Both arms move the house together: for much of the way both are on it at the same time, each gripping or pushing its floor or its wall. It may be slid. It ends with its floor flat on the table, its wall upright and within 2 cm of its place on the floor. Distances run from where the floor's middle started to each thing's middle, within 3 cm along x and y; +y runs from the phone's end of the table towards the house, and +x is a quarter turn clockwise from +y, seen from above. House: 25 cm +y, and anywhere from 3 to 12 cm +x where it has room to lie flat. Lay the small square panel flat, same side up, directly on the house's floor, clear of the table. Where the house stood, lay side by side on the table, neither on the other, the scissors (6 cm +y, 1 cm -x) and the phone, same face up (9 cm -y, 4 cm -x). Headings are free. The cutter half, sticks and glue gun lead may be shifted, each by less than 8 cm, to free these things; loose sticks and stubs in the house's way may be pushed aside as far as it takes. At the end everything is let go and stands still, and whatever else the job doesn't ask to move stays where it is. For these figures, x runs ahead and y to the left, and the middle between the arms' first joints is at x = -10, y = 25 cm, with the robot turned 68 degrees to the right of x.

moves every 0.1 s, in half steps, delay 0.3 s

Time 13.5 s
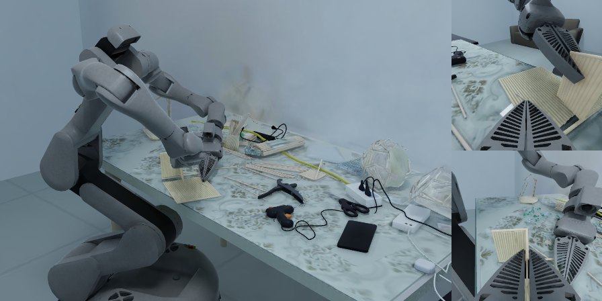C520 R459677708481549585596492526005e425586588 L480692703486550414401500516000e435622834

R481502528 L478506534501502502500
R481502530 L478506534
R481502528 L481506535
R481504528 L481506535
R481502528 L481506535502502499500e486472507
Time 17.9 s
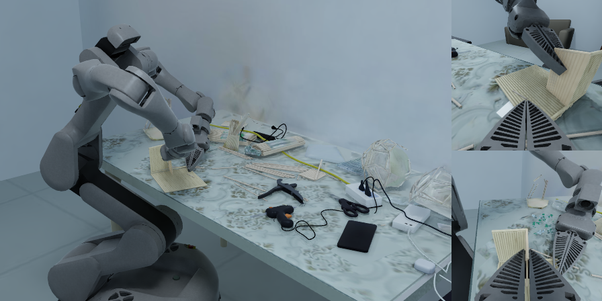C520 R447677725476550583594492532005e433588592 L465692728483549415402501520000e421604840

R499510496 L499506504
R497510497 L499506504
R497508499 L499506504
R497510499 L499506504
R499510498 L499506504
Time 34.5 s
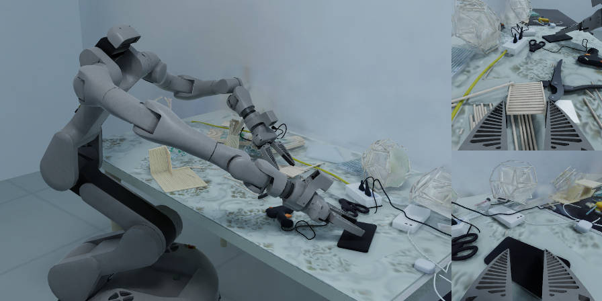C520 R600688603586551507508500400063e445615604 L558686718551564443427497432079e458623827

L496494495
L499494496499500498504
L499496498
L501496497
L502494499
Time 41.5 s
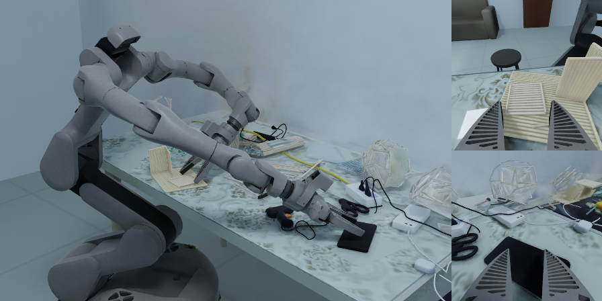C520 R600688603586551507508500400063e445615604 L466691707436564458445500583094e484607815

L577466483501484497482
L547478489502490499500
L550488486499486498500
L565492479500478500500
L575494477502474499500
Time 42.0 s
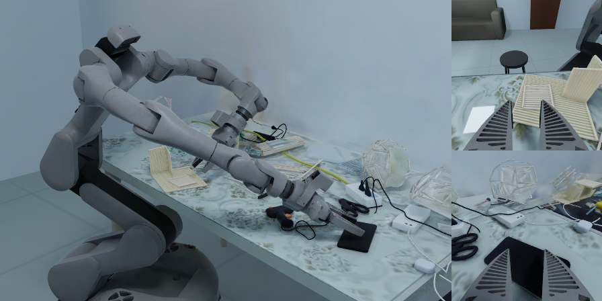C520 R600688603586551507508500400063e445615604 L477681705439564454439499579055e486602814

L551494483502482499500
L551494483500482500500
L566494478500478500500
L577494476500474500500
L551494483500482500500
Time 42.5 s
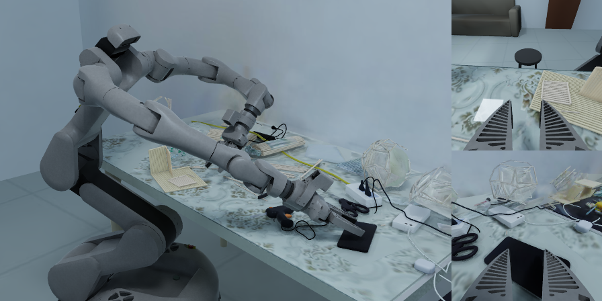C520 R600688603586551507508500400063e445615604 L490680701447565445428499569056e487601814

L551494483500482500500
L565492479500478500500
L575494477502474499500
L551494483500482500500
L551492483501484502500
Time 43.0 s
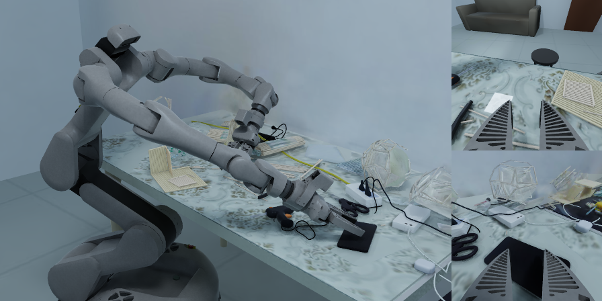C520 R600688603586551507508500400063e445615604 L505679696458565437416500555056e487601813

L565494479501478502500
L573492473500474500500
L550494484500482500500
L550492484500484500500
L565492480500478500500
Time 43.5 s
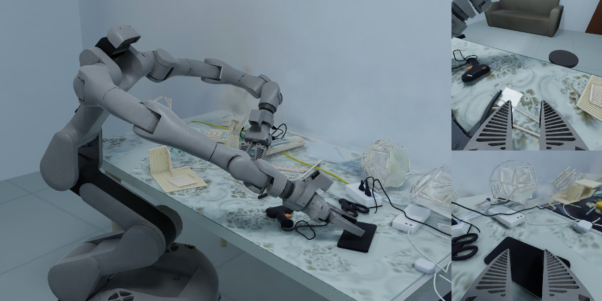C520 R600688603586551507508500400063e445615604 L520679691471566431408499538056e489601811

L574492475500474500500
L550494484500482500500
L550492484500484500500
L565492480502478499500
L574492475501474502500
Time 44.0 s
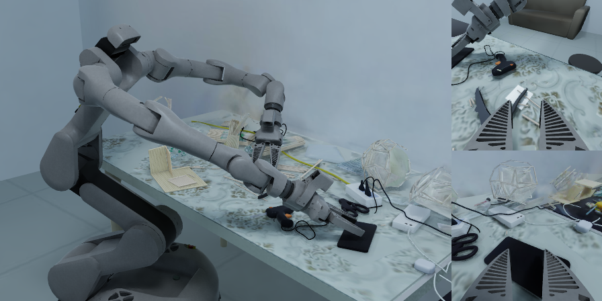C520 R600688603586551507508500400063e445615604 L535678686484566427402499521056e491602808

L547492483501484502500
L547494483500484500500
L565492479500478500500
L572492476500474500500
L547492483500484500500
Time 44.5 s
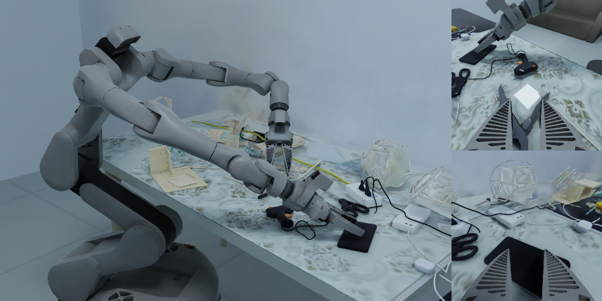C520 R600688603586551507508500400063e445615604 L549678682496567426400499505056e494603805

L545494484501484502500e511518479
L563494481501478502500e515520471
L564504477501476502500
L543502482501484502500
L544496482500484500500
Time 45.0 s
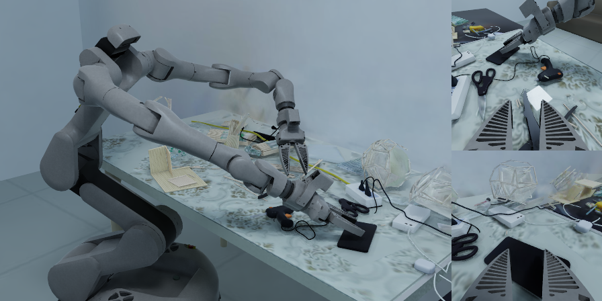C520 R600688603586551507508500400063e445615604 L564676677510567427401500487056e498605800

L561496480500478500500
L568496475501478502500
L544496480499486503500
L540504477498490501500
L551518475500490500500
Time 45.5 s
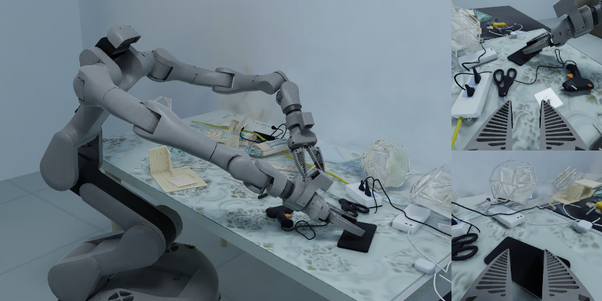C520 R600688603586551507508500400063e445615604 L579677673523568430405501469056e501608792

L552518473500492500500
L544510473500494500500
L532508478
L523510481e507506466
L520510484e505506473
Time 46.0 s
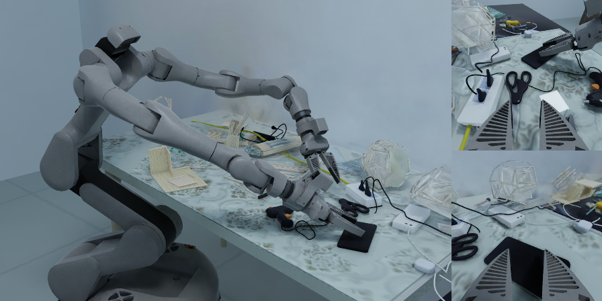C520 R600688603586551507508500400063e445615604 L591681668529568433408500460056e505609781

L512512485
L509508490
L510502492
L508502493
L508502493
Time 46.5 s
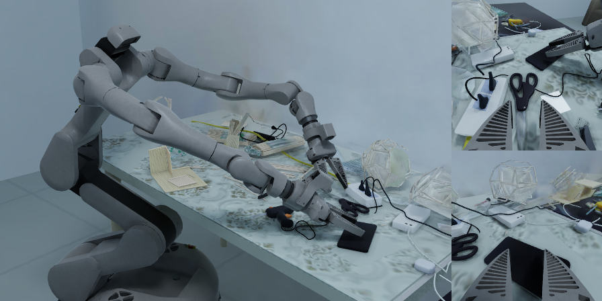C520 R600688603586551507508500400063e445615604 L597684664530568433409500459056e507609773

L508502493
L509502495
L507502495
L503498497
hold
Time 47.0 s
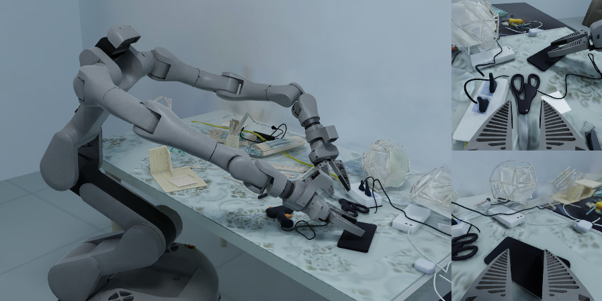C520 R600688603586551507508500400063e445615604 L599686663530568433409500459056e508609770

hold
hold
hold
hold
hold
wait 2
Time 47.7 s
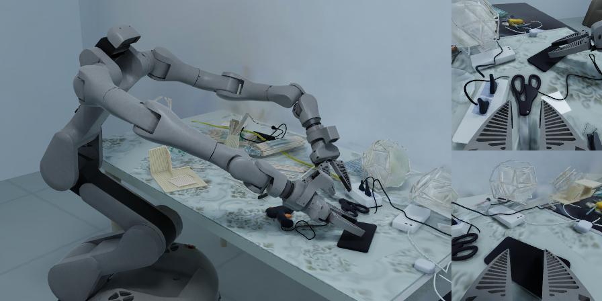C520 R600688603586551507508500400063e445615604 L599686662530568433409500459056e508609769

L501504497
L503506497
L504508494
L506506493499502498500
L504506494
L504504494500502500500
L504506492
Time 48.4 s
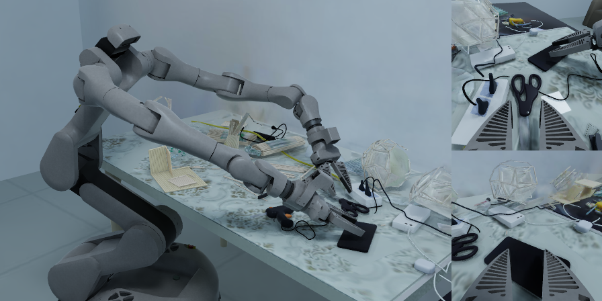C520 R600688603586551507508500400063e445615604 L600687662530568433409500460056e508608767

L505504492
L502506495
L501508497500502500500
L500510500
L502504499
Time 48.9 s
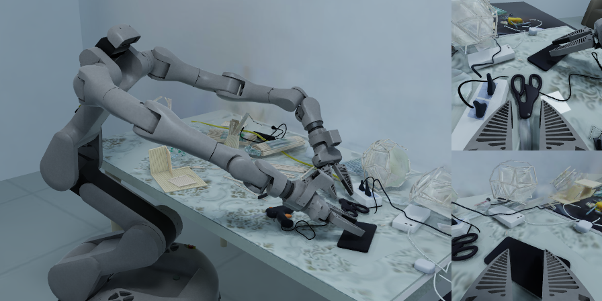C520 R600688603586551507508500400063e445615604 L601689660529568433408500460056e508608764

L502506499
L500510500
L499510498
L500510500
L500512500
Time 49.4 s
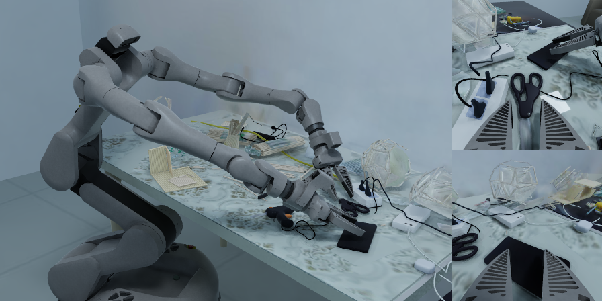C520 R600688603586551507508500400063e445615604 L601690660528568433408500461056e508608762

L498512501
L497514499
L498512501
L498508501
L498504501
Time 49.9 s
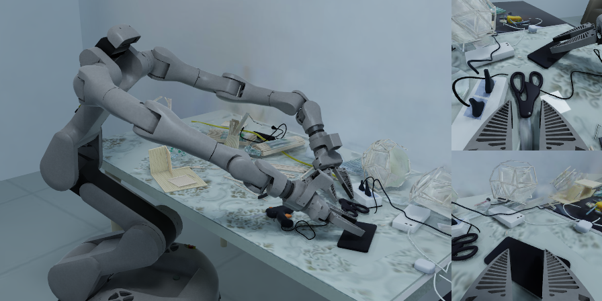C520 R600688603586551507508500400063e445615604 L601692660528568433408500461056e508608762

L500504500499500498464
L500504500499500498464
L500502500500500500482
L500500500500500500492
L500500500500500500492
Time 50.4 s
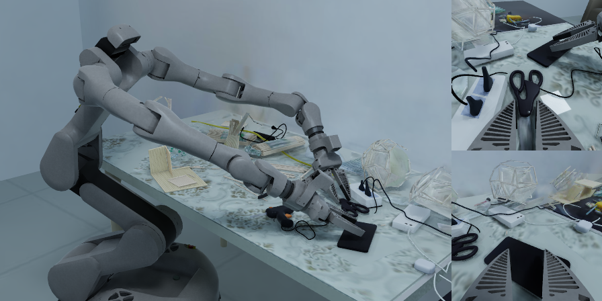C520 R600688603586551507508500400063e445615604 L601693660529568433408500461033e508609762

L500500500500500500492
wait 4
L491480499
L483462500
L460448502
L442444504
L431458508501504502490
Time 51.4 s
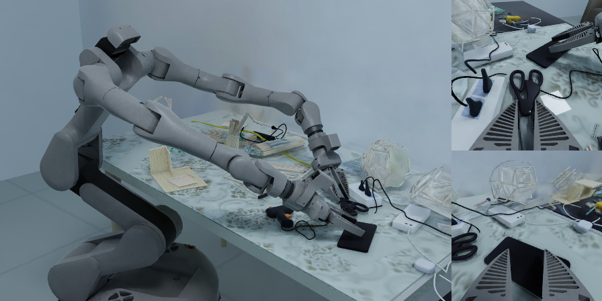C520 R600688603586551507508500400063e445615604 L600691660529568433408501461029e508609764

L429474509501508502490
L433480509500508500490
L431490508500512500490
L427502510503516501490
L425504510501518502490
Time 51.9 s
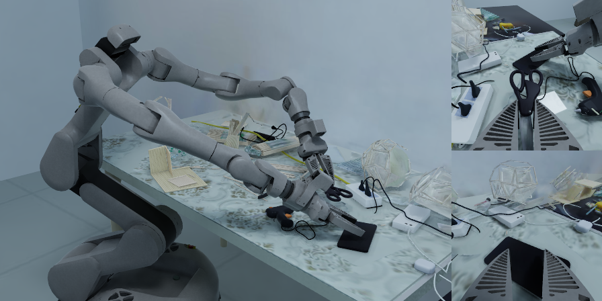C520 R600688603586551507508500400063e445615604 L585678660526568431406500465029e505611778

L424504508500518500490e483514534
L424504508500518500490e484514531
L424508508501520502490
L427506510501520502490
L428502507500520500490
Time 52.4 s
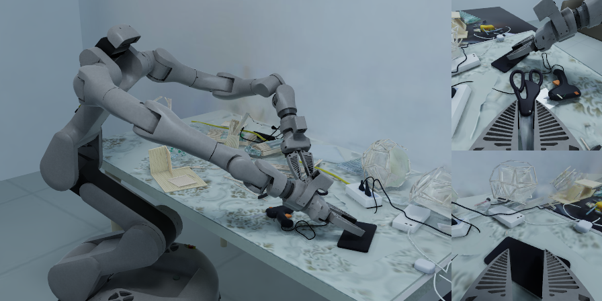C520 R600688603586551507508500400063e445615604 L566677661516568428402501479029e502613788

L426504508500520500490
L426504508500518500490
L428504507499518498490
L426502506500520500490
L424502507500520500490
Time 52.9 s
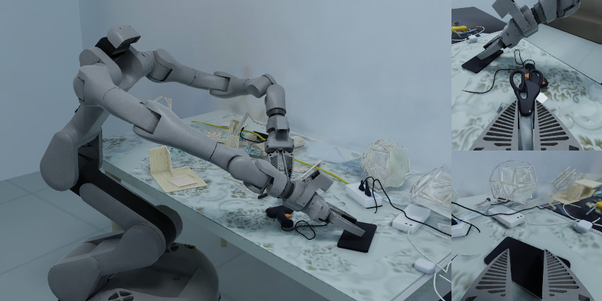C520 R600688603586551507508500400063e445615604 L548678663503568427400500496029e499613795

L426502508500520500490e488508515
L426504508500520500490e488510513
L425504504500520500490
L426502506500520500490
L426502506500520500490
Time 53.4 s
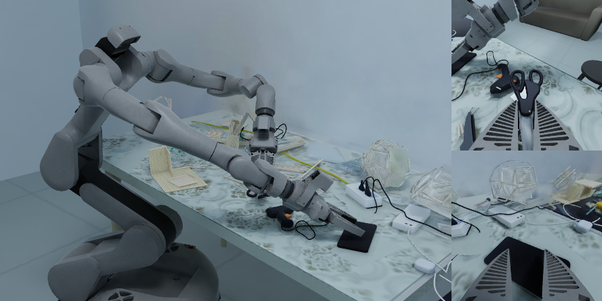C520 R600688603586551507508500400063e445615604 L529679665490568427401500513029e496613799

L426502506500520500490
L424502507500520500490
L426502508500520500490
L426502508500520500490
L426502506500520500490
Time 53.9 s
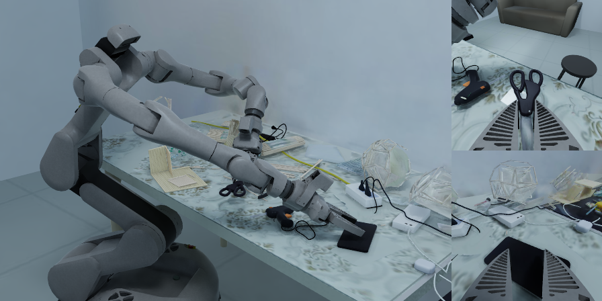C520 R600688603586551507508500400063e445615604 L510679666478568430405500530029e494613802

L426502506500520500490
L430518506500516500490e491522503
L441532507500512500490e487526505
L444536505499510503490
L461526504498508501490
